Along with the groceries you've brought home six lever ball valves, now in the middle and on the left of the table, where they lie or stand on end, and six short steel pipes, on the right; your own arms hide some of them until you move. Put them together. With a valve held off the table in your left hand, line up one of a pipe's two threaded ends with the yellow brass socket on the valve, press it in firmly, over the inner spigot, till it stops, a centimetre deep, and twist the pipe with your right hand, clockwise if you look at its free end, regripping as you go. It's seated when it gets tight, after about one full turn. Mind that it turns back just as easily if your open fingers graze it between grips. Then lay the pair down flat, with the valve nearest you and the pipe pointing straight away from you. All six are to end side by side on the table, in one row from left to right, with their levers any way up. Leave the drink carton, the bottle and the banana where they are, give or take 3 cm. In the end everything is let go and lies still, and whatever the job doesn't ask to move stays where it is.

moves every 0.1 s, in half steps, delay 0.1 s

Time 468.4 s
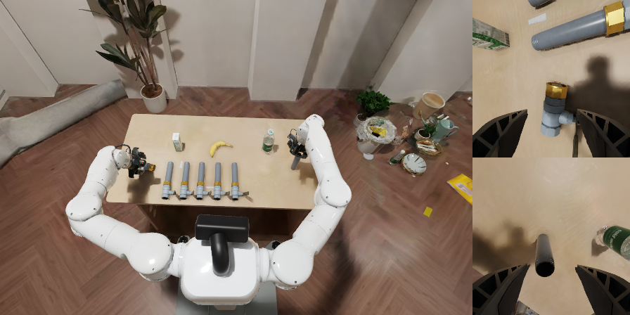C558 R578776429503599515427492568054e581709340 L381798426521590539485542411055e375712327

R510502503501496484500e496482502 L480512500499514508500
R508502503501494484500e494480504 L478512500499514508500
R514498505501496484500 L480512500499512508500
R506500504499498492500 L484512495496504506500
L489512491
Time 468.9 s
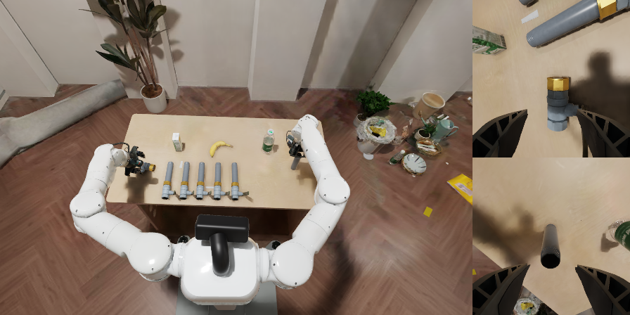C558 R580776430514598516424500565054e580707340 L378798428522590538474543414055e377712329

L493512490
R504500498 L493512490
R504500498 L493512490
L493508492
L496504496
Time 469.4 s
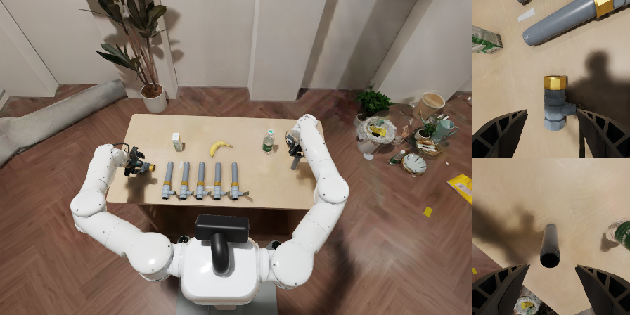C558 R580776430514598516424500565054e579708341 L378799427521591537473541413055e377713330

L498502498
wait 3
R504530504 L507526510
R508554505 L511548517
R504548500 L513540511
R502540500 L507532510
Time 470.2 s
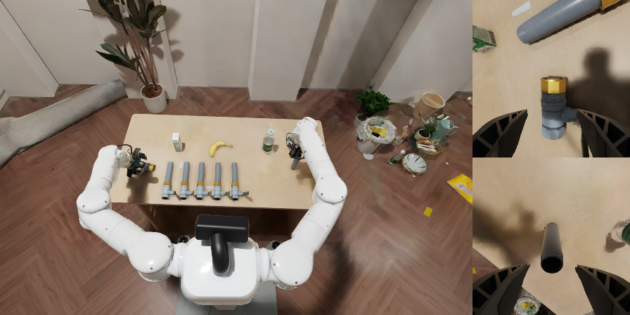C558 R582784431514598516425500566054e578710342 L379806430520591536473541413055e380716334

R502538506 L507532514
R502540502 L511532511
R500534502 L507526508
R498520500 L502514504
R498518500 L502510504
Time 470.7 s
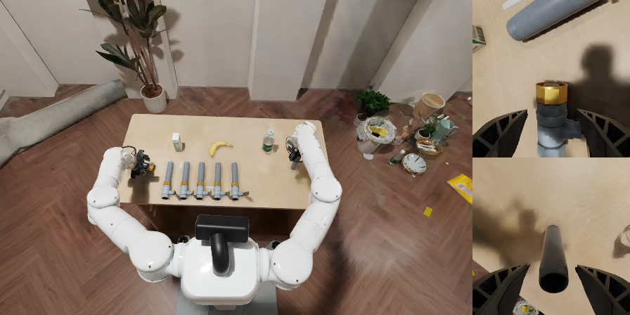C558 R583790432514598516425501566054e576713343 L381812431520591536473540413055e384719338

R498518502 L503510508
R498520500 L505512508
R498518500 L503512508
R498518502 L501512508
R500518502 L502512506
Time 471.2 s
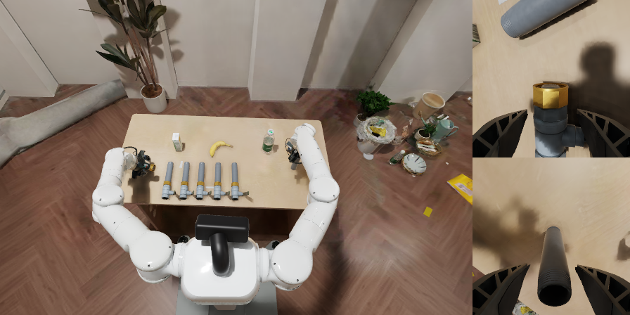C558 R583794432514598516425500566054e575715343 L381815433520591536473540413055e386721340

R498512500 L502508504
R498508500500500502464 L502502504502500500467
R496504500500500502464 L502500502502500500467
R498502500500500500479 L502500500500500500480
R498502498500500500486 L502500498500502500483
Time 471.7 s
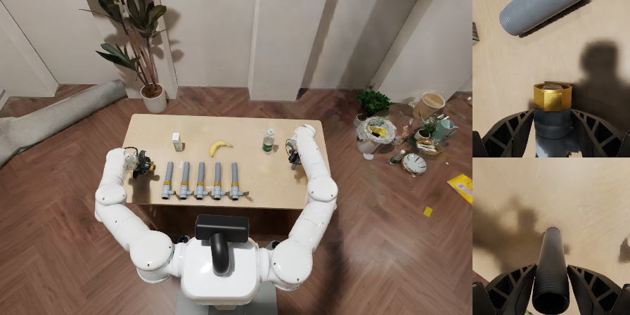C558 R584795433514598516425500566033e574716344 L381816434520591537473541413040e387722341

R496502498500500500486 L500500498500502500483
R498502500500500502486 L500500498500500500483
hold
hold
hold
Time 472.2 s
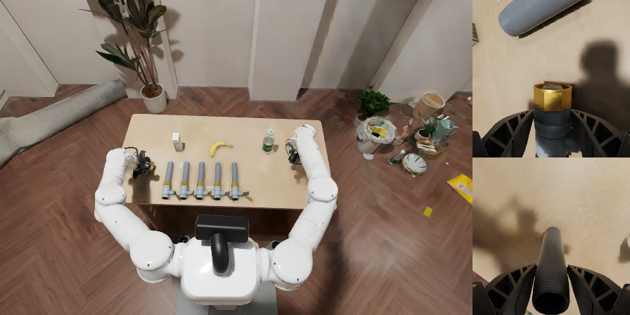C558 R583795433514598516425500566033e576715342 L381816434520591537473541413040e386721339

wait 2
R489476493 L512476497500500498490
R483452485502496502490 L522452494502500496490
R469448484513490511490 L544448497507502491490
R460458479521488516490 L562458495509502491490
R456470469523486518490 L574466492509502489490
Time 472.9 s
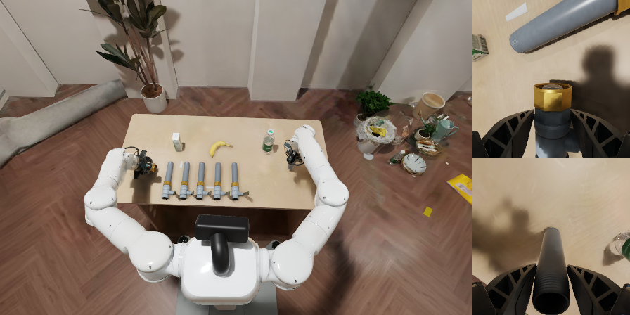C558 R575789428506597523421490560033e584713336 L388810429523590537474542413040e381717334

R453470467523486518490 L574462492511502487490
R453470467521486518490 L570462493511502489490
R451474468521486518490 L570464493509502489490
R451474468521486518490 L572462493509502489490
R451476466521486518490 L570462493511500489490
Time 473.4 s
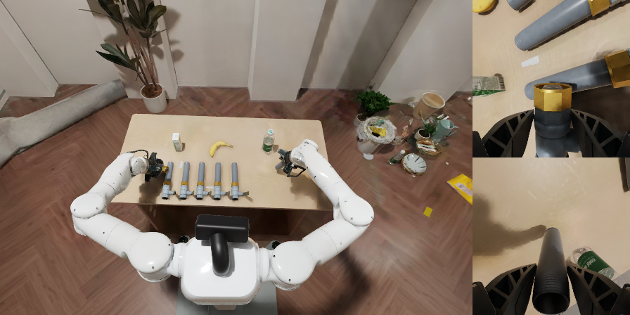C558 R559783419482589543417463543033e598712318 L407804424531585542477550417040e375714326

R453474467521488518490 L570462493511500487490
R451476468521486518490 L571462491509502487490
R452476470521486518490 L570460493511502489490
R451476468521486518490 L570460493511500489490
R451474468521486518490 L569462491509500489490
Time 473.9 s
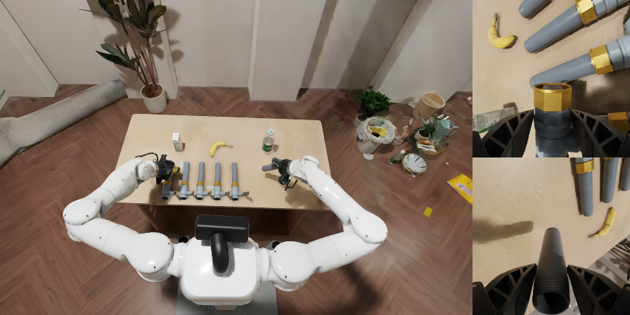C558 R546779411463576554421444524033e603713307 L422799420538580547480556420040e373713322

R451476466521488518490 L569462491509502489490
R451478468521488518490 L570460493511502489490
R449482466519486517490 L569462491511502489490
R449480466521486516490 L569464489509502487490
R449480466521486518490 L569464489509500487490
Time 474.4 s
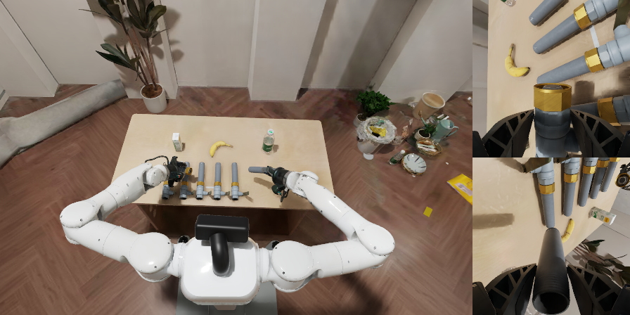C558 R531773402444556561430429501033e606713298 L439793415545573551484562424040e372713320

R449482464519486519490 L567464489509500489490
R449482466519486519490 L569464487509502489490
R447480466519486519490 L569464489509502489490
R449480466519486519490 L573464488509502489490
R452482470519486517490 L567466489509502489490
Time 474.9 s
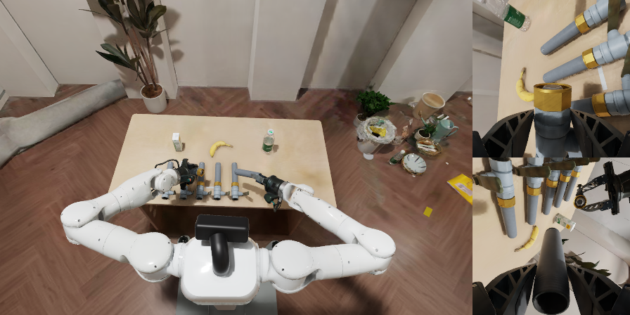C558 R518768393428533561445420478033e606715295 L455787410551566555490568427040e372713321

R458486475515488513490 L557468490507502491490
R464488479513490511490 L546472495508502493490
R479492490509494507490 L530478502506502496490
R482500501 L522480502504500496490
R481500509 L524478502506500496490
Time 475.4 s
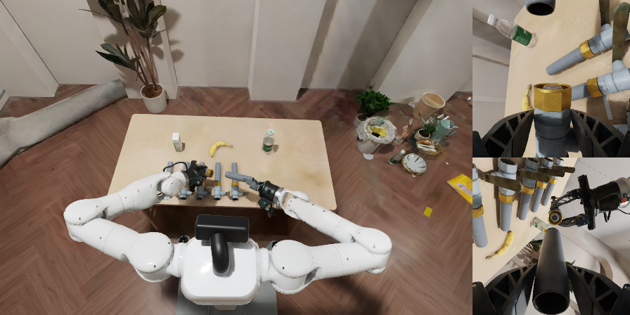C558 R510766389421522558453418468033e606717297 L464784407554563556492570429040e373714323

R479498508e495518510 L528478502506502496490
R484498505e496516506 L522482502506500496490
R486500503502500502490 L518480505506500496490
R486498507 L520482502
R486498507 L520480504504500496490
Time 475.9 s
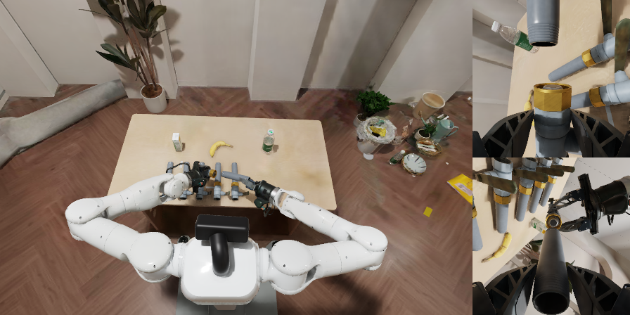C558 R506767390421522558454418467033e605720300 L468782406555561557493571430040e374714324

R488498507504498502490 L520480504506500496490
R492496505 L514484505506500498490
R498496504 L508486505
R500494504 L505486508
R500494504 L505486510
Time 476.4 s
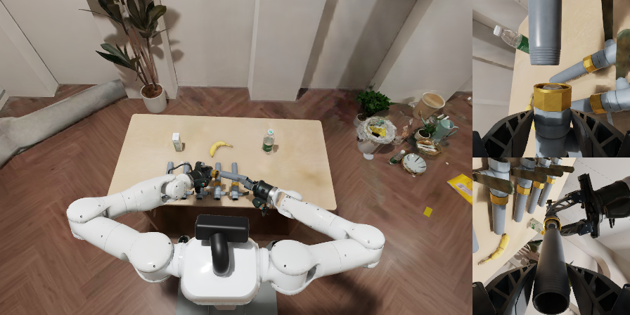C558 R504768390421521557454418466033e604721301 L470782405556560557494572431040e374715325

R498492502 L505486510
R498492502 L505486510
R500494502 L503488508
R500496502 L502492504
L500496504
hold
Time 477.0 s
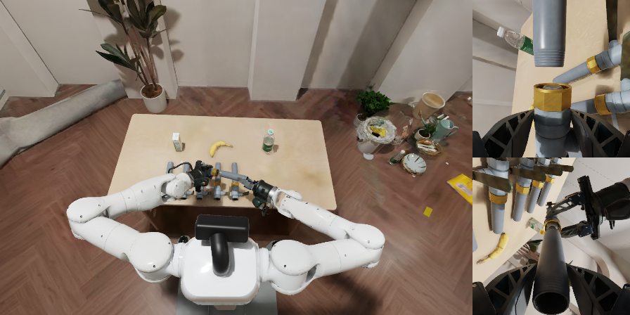C558 R504767390421520557455418466033e604721302 L471780406556559558494573432040e374715325

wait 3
R492504503
R486510503
R484512501500502500490
R486514499
R488510497
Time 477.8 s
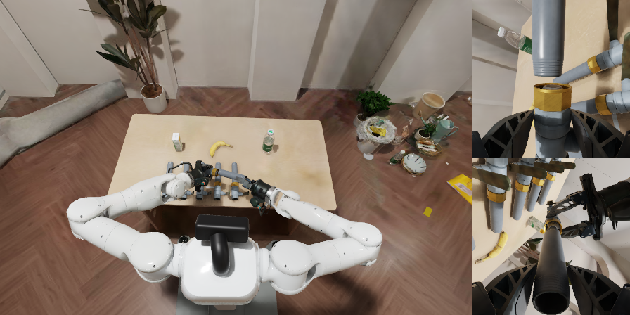C558 R502768392421519559454418465033e603722304 L471780406556558558494573432040e374715325

R492506499
R496506500
R496506500
R496506500
R496506500
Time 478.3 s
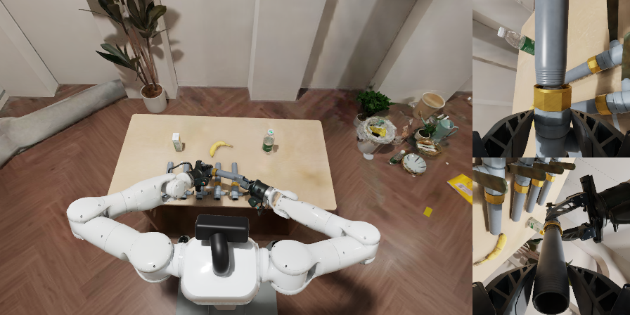C558 R500769392421519558454418465033e602723305 L471780406556558558494573432040e374715325

R496506500
R496506500
R496506500
R496504500
R492506503
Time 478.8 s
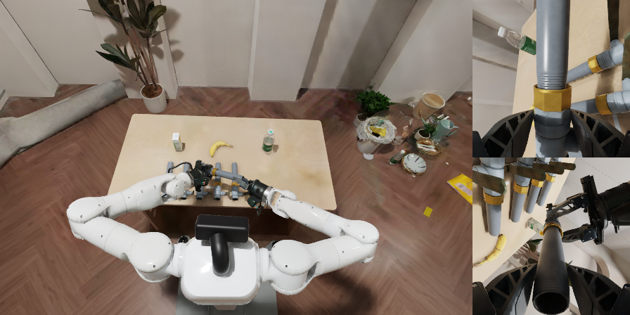C558 R499769392421519558454418465033e602724306 L471780407556558558494573432040e374715325

R488508505
R488508503
R488508503 L504500496
R488508503 L504500496
R488508503 L504500496
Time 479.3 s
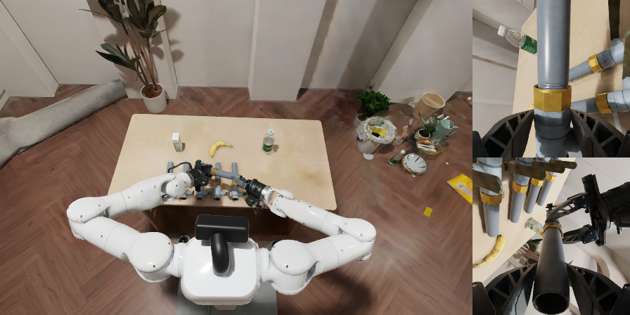C558 R497770394421519558454418465033e601725308 L470780407556559559494573432040e374715325

R492506501 L506498496
R496504498 L510498493
R498504496 L512498493
R498504496 L512498493
R498504498 L512498493
R498506496 L512498493
R498504496 L512498493
R498504498 L512498493
R498504498 L512498493
R498504496 L512498493
R498504496 L512498493
R498504498 L512498493
R498504498 L512498493
R498504496498500498529 L512498493
R498504496498500498529 L512498493
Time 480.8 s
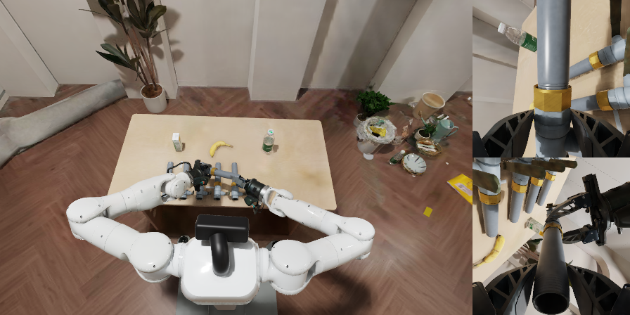C558 R496770394421520559454418465041e601726309 L470780407556559559494573432040e374715325

R498504498498498500519 L504498496
R500506500 L494500502
R502504500 L494500502
L496500502
hold
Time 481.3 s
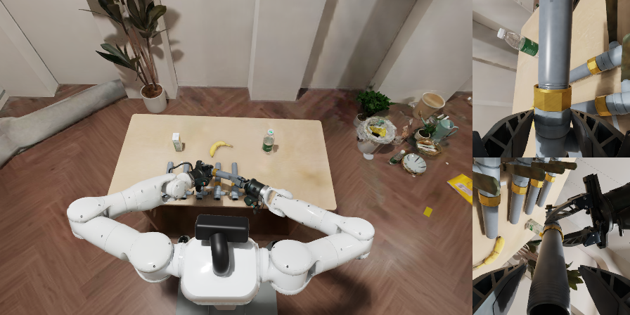C558 R496770394421520558454418465060e601725309 L471780406557558558494573432040e374715325

R504502496494490496500
R508502493487478493500
R514494501489476491500
R514492503489476491500
R508492505461498511500
R503492510434522529500
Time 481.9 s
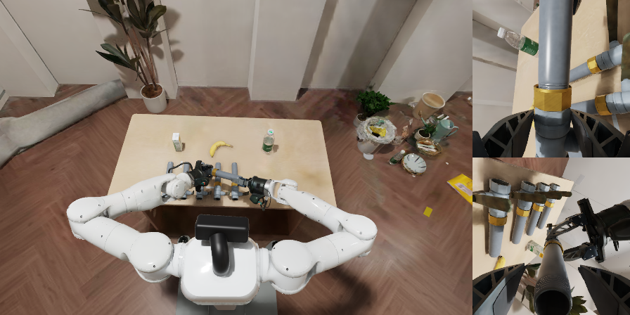C558 R498771392413531539458412478060e601722310 L471780406557559558494573432040e374715325

R498498498459514519500
R498500496492502505500
hold
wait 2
R500502498502504502500
R500504496504506506500
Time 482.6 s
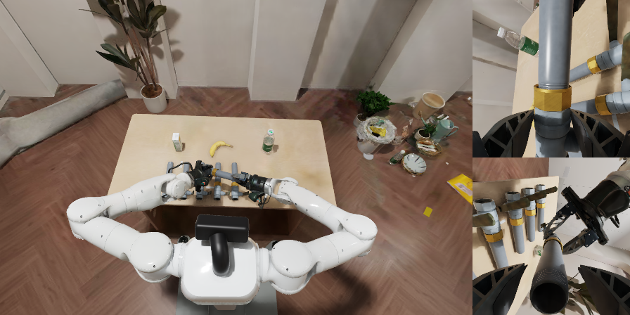C558 R497771392414530541466406496060e601722310 L471780406557559558494573432040e374715325

R500504494502504504460
R500506496498502500460
R500502498500500500472
R500502498500500500486
R500502498500500500486
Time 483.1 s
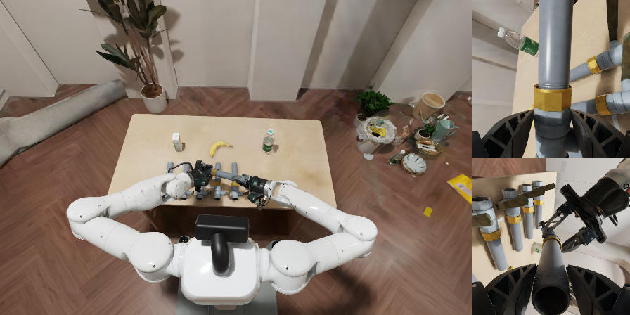C558 R497771392414528542467406495033e601723309 L471780406557559558494573432040e374715325

R500502498500500500486
R496504500
R492504503
R494504502459512519490
R496502500419526538490
R498502500409528543490 L504500498
R498502498409528543490 L506500498
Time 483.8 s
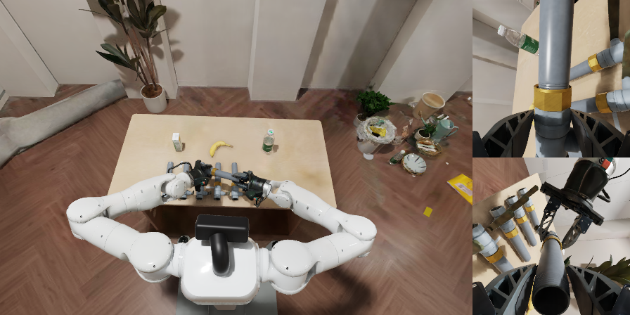C558 R496771392414528542493411545033e601724310 L470780407556559559494573432040e374715325

R498502498411528543490 L504500498
R498502500411528543490 L504500498
R498502500409528545490 L504500498
R498502500409528545490
R498504500409528543490e498518494
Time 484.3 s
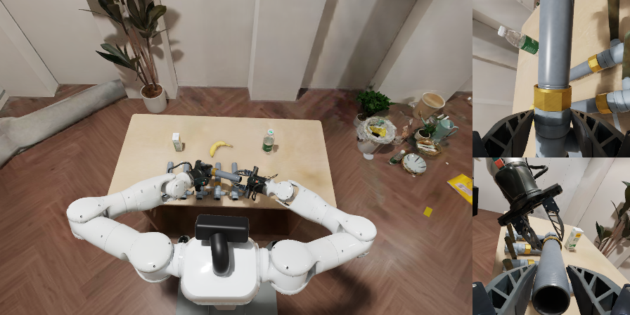C558 R496771392414527542539484591033e601725309 L471780407556559558494573432040e374715325

R498502500409528543490e498520494
R498504498409530545490
R498504498409530543490
R496504500409528543490
R496502500411528543490
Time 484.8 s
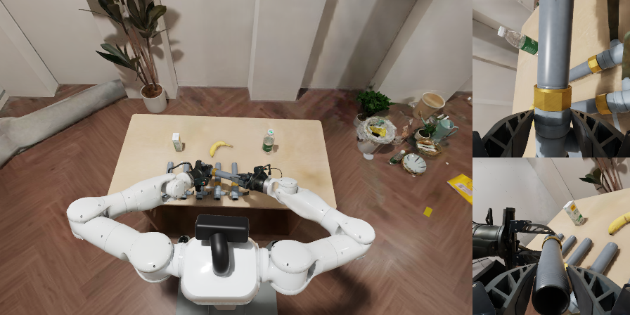C558 R496771392414528542547573549033e600728308 L471780407556558558494573432040e374715325

R496502500409530543490
R498504500409530545490
R498504500452516526529
R498504500490502505529
R498500502500498500519 L496500502
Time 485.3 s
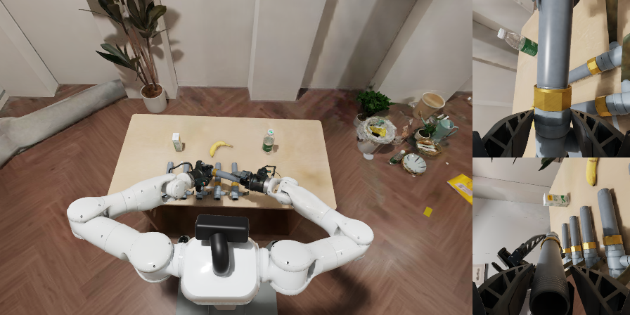C558 R496772392414528542527596492057e600729308 L472780406557558558494573432040e374715325

L490502505
R498496502 L492502505
R498494502 L492500505
R498496502 L494500502
R500498500543488479500
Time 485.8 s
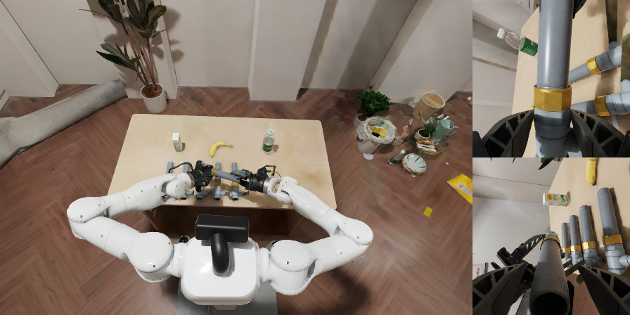C558 R496772392413528542527596492060e600729309 L471780406557559558494573432040e374715325

R502498500583474460500
R500498498591470455500
R502502500591470455500
R502500498591470455500
R504500498591472455500e502502494
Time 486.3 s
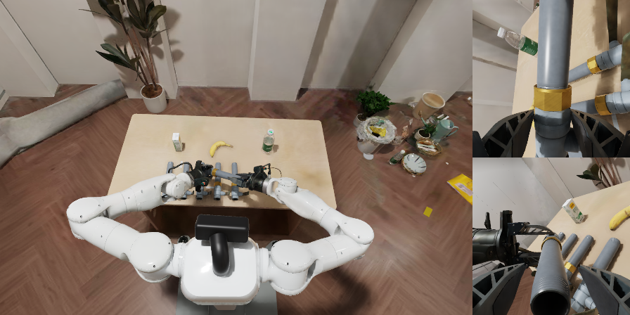C558 R496772393414528542551548572060e600728309 L471780406557558558494573432040e374715325

R502498496591470455500e501502492
R502502496589470457500
R502502498589470457500
R502502500591470455500
R502500500593472455500
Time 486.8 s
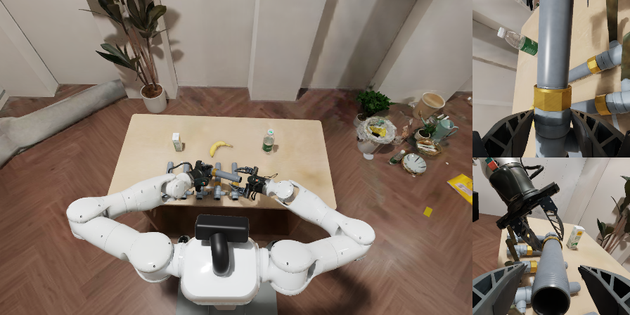C558 R496772392414528542525453584060e600728308 L471780406557558558494573432040e374715325

R502500498591472455500
R502502496591470455500
R502500498591470455500
R504502500591470455500
R504500500591470457500
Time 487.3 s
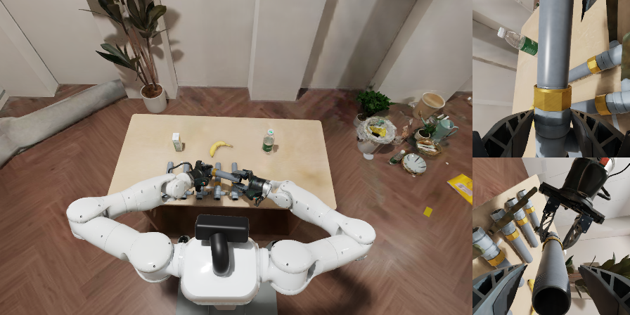C558 R496771392414528542475404513060e601727308 L471780406557558558494573432040e374715325

R504502500548484476460e500508494
R502502500508498495460e500508494
R500504500500500500472
R500502498500500500486
R500502498500500500486
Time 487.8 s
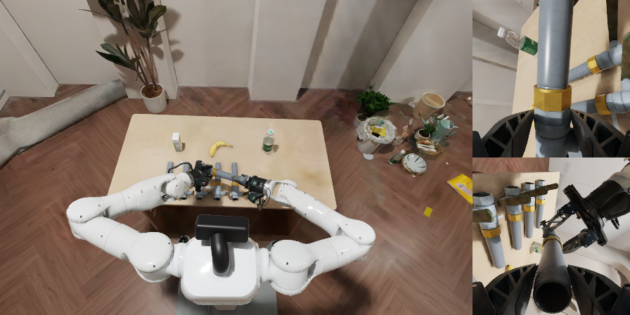C558 R496771392414528542465407490033e600728307 L471780406556559558494573432040e374715325

R500502498498500500486
R496504500
R494504500
R494504500459514519490
R496504500419526540490
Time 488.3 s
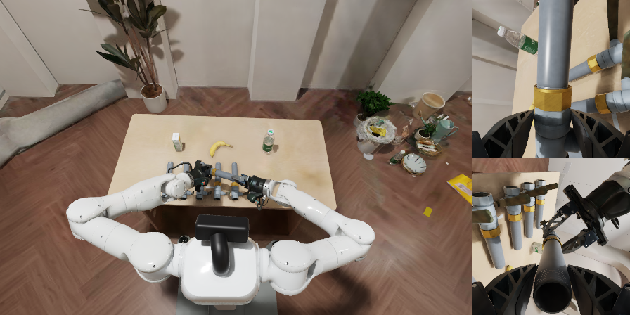C558 R496771392414528543471404505033e600728308 L470780407556559559494573432040e374715325

R498502498411528545490 L504500498
R498502498409528543490 L504500498
R498500498409528543490 L504500498
R498500500411528543490 L504500498
R498502500409530545490
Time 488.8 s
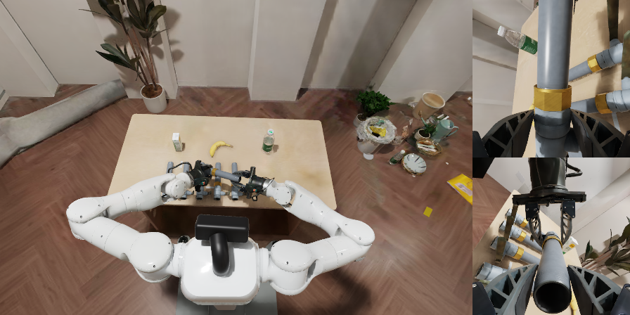C558 R496771392414528542521443580033e600729308 L470780406556559558494573432040e374715325

R498502500409530545490
R498502500409528543490
R498502502409528543490e494520494
R498500502411530543490e493524492
R498502500409530545490
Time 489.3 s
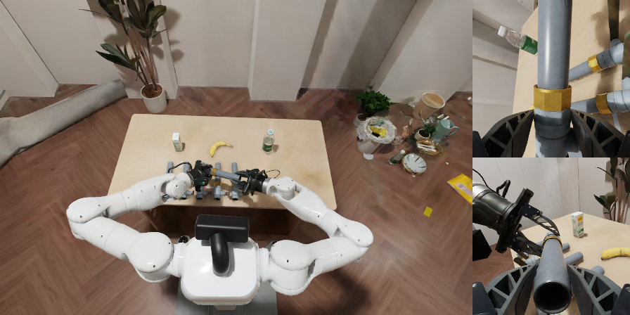C558 R495771392414528542550537578033e599732307 L470780407556558559494573432040e374715325

R498502500409530545490
R498502502409530545490
R498504502409530543490
R500504502409530543490
R498502500450516524529
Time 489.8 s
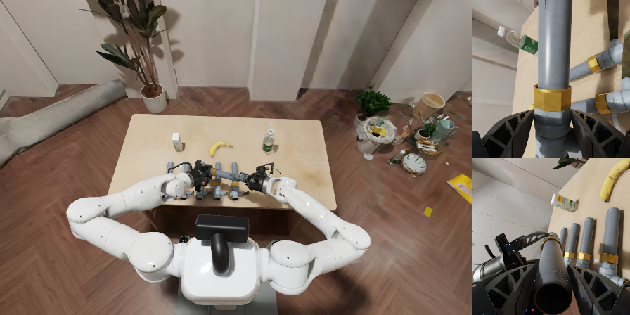C558 R495771392414528542531595501033e598735306 L471780406556559558494573432040e374715325

R498502500490502505529
R500498500500500502519 L494500504
L491502509
L490502507
L494500504
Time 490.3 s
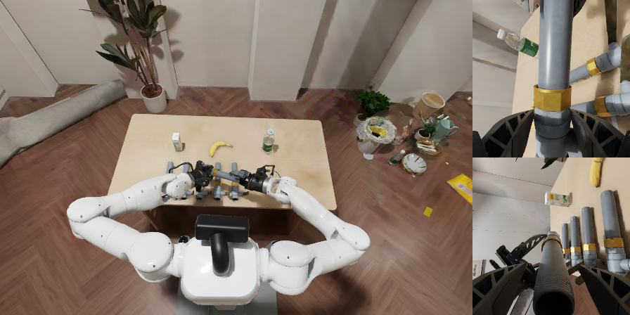C558 R495772392414528542529596497060e599735305 L471780406557558558494573432040e374715325

L496500502
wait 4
R521494490
R543486481
R554486476 L474504506496492496490
R554486474 L449508512492486495490
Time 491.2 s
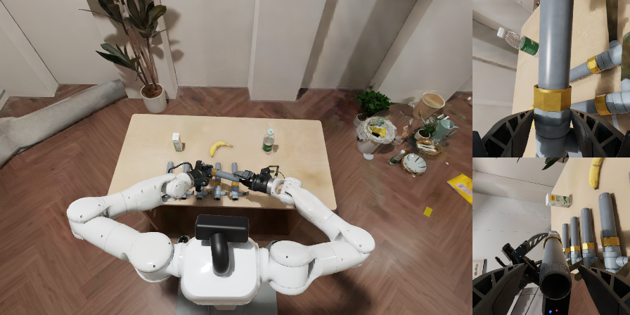C558 R503769389413527542528596497060e602730300 L468781407555559559498572430040e373714322

R554488472 L434506509489476493490
R554488474 L438500499485468489490
R537492483504498496500 L443498492483466489490
R519496491508498493500 L445498492485468493490
R508494493510496495500 L445498492488468495490
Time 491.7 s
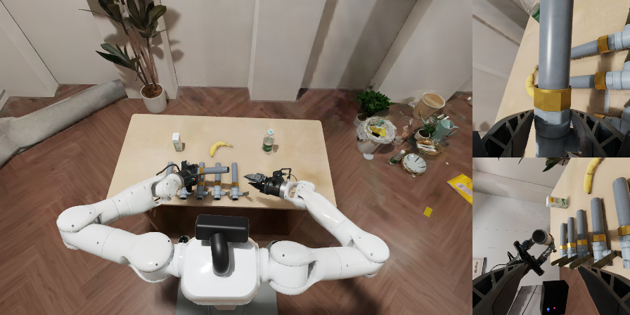C558 R512766384414528542531595500060e605723294 L452782407543563565522562425040e370713315

R510494493510496495500 L445498492486466495490
R510496493508498495500 L445498492486466497490
R510496493508498495500 L445496494486468497490
R510496495510496495500 L445494494486468497490
R510496495510496495500 L442492496488466499490
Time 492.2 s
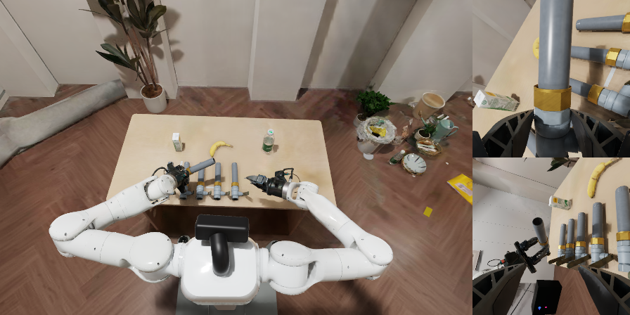C558 R514764383414527542534593510060e606721292 L436782405523572565549550428040e368711310

R510496495510498495500 L444492498488466497490
R510496495510498495500 L444494496488466497490
R510496493508496495500 L442494498488466499490
R510496495508496495500 L440496501488466499490
R510496495510496495500 L440496501488466497490
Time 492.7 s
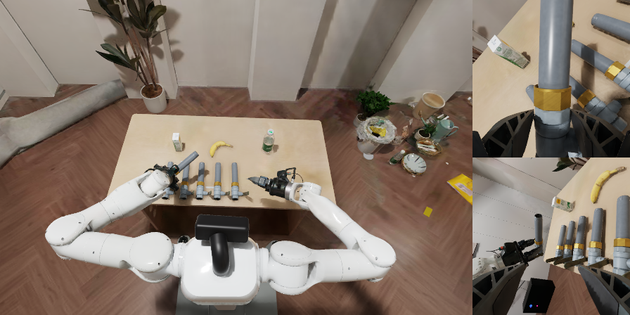C558 R517763382413527542538591519060e606718290 L420782403503581559571540442040e368710308

R510494495510498495500 L438496501486466497490
R510494495510498493500 L442508500486466499490
R510496493510496493500 L448518502486466501490
R510494495510496495500 L456536497482468501490
R510494497510498495500 L456546499480468502490
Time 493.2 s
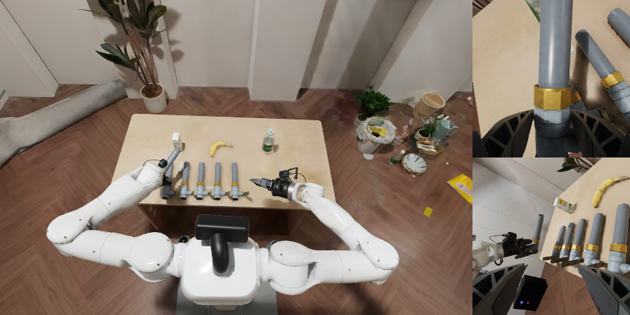C558 R520762380414528542542586529060e607716288 L404788402485589542589531466040e369711313

R510494497510498495500 L456552497480468502490
R510494495510496495500 L456556495480470504490
R510494495510496495500 L456558495478468504490
R510494495510498495500 L456558495478468502490
R510494495510498495500 L456556495480468502490
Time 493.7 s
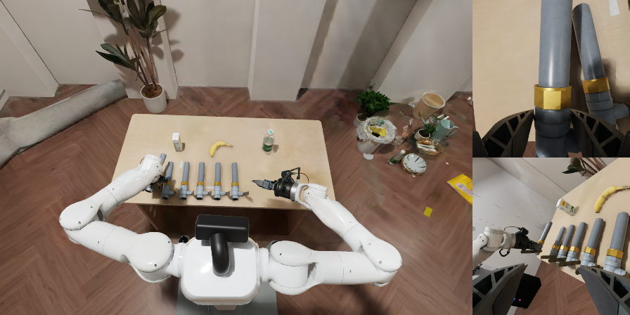C558 R522760380414528542544582537060e607714286 L393800401475595521595528485040e373714322

R510496495510496495500 L453558494480466504490
R510496495510496495500 L468562496486478503490e527506544
R510496497510498495500 L482566497492488503490e523506536
R510494495510498495500 L490550499494496502490
R510494493510498495500 L496534500
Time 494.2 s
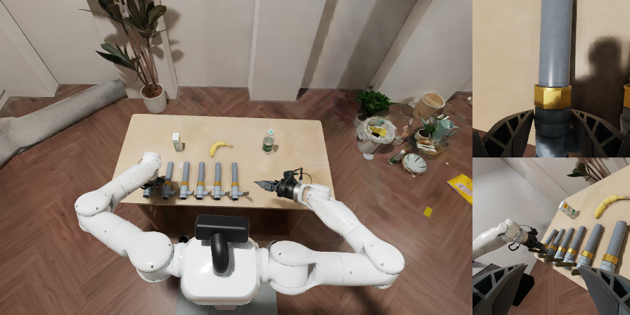C558 R524759378414527542546576545060e607711284 L386814400471596506596529500040e378716331

R510496495510498495500 L500520496498502500517
R510496495508496495500 L502512494498502500517
R510496493508496495500 L508482495498500500512
R512496497510498493500 L516456499
R510496497510498493500 L524442504e496464502
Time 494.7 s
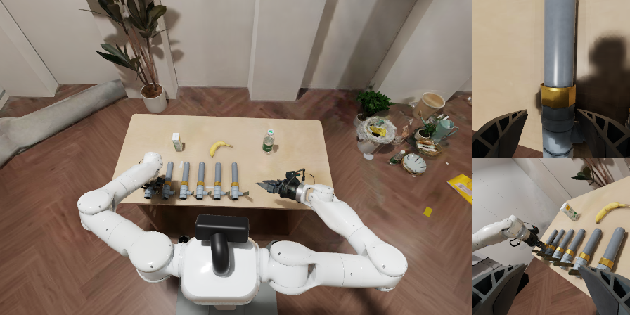C558 R527758377414528542548570553060e607709282 L387810401470595506595530500055e379715332

R510494495510496495500 L524442504e498462502
R508494495510496495500 L518448501
R508496497508498495500 L516458499
R506496498506498498500 L512470497
R504496498 L508488495
